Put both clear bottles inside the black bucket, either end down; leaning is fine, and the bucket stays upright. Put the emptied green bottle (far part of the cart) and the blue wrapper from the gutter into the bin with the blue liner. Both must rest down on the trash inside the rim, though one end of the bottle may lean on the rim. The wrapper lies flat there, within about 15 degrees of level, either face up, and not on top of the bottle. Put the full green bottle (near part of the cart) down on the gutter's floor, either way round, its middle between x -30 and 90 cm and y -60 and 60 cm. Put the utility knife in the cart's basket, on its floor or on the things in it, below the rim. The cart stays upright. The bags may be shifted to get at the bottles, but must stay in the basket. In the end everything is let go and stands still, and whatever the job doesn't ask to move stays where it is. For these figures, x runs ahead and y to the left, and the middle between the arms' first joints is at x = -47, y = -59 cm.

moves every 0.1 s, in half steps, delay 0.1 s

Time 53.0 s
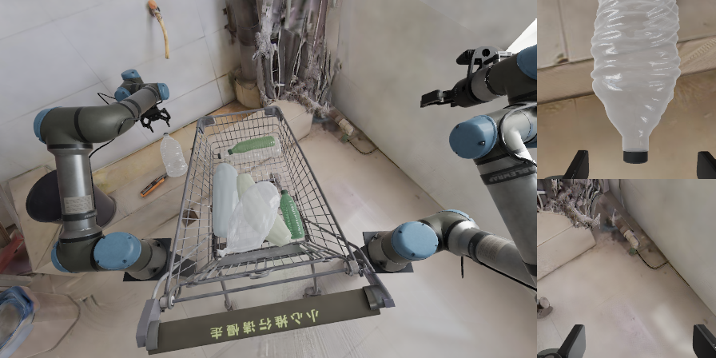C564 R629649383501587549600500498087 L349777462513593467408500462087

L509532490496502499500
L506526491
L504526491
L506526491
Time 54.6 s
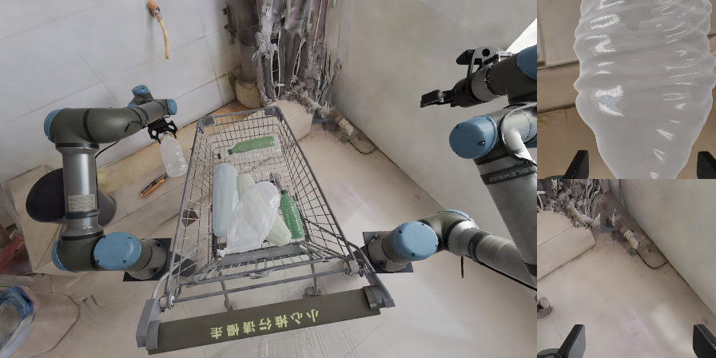C564 R629649383501587549600500498087 L353794455514593465407499463086

L500500500500500500460
L500500500500500500460
L500498500500500500460
L500498502500500500460
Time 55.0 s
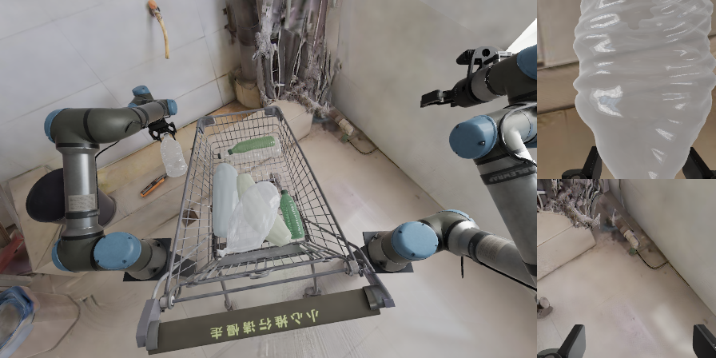C564 R629649383501587549600500498087 L353794455514592464407499462069

hold
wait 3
L500488500
L500476500
L500472500
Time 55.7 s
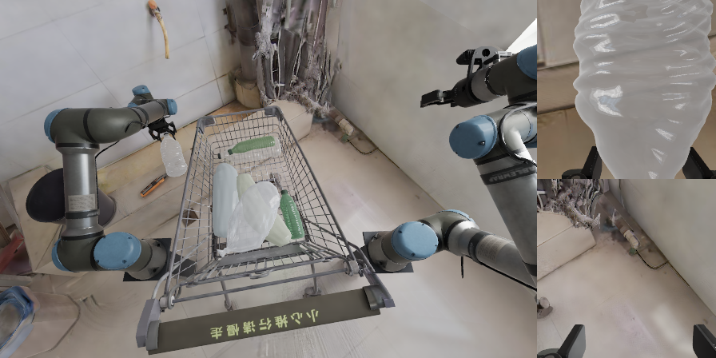C564 R629649383501587549600500498087 L353793455514592464407499462069

L500472500
L500472500
L500466500
L500466498
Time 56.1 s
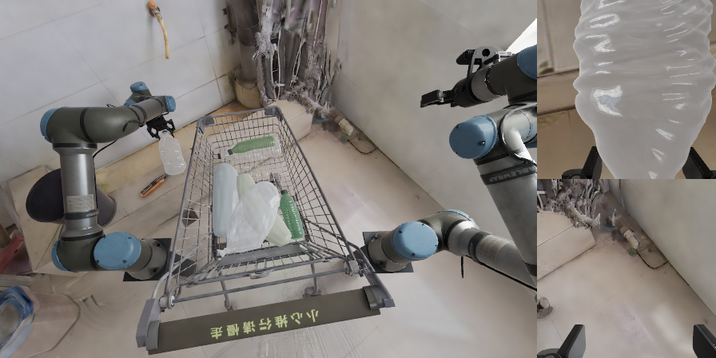C564 R629649383501587549600500498087 L353788456514592464407499462069

L500472498
L500474498
L500472500
L500466500
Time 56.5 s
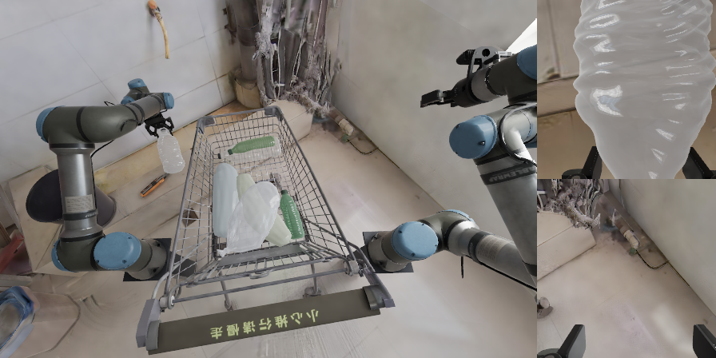C564 R629649383501587549600500498087 L353783455514592464407499462069

L500464500
L500464500
L500464500
L500468502
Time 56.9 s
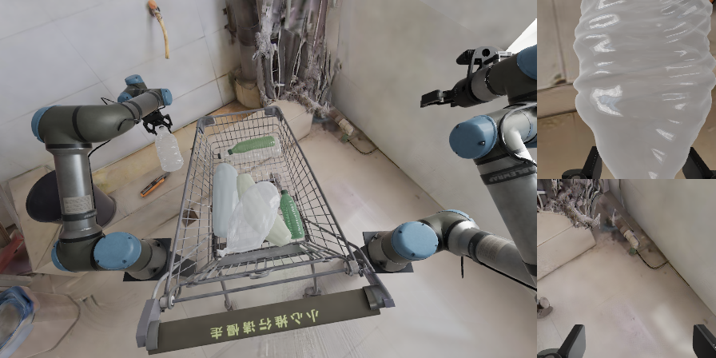C564 R629649383501587549600500498087 L353778455514592464407499462069

L500480502
L500490502
hold
hold
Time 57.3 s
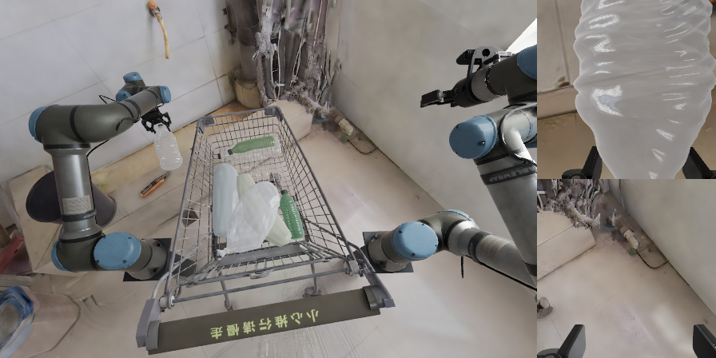C564 R629649383501587549600500498087 L353774455514592464407499462069

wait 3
L497498497
L487488493497494503490
L471474484494486507490
L455458474492476514490
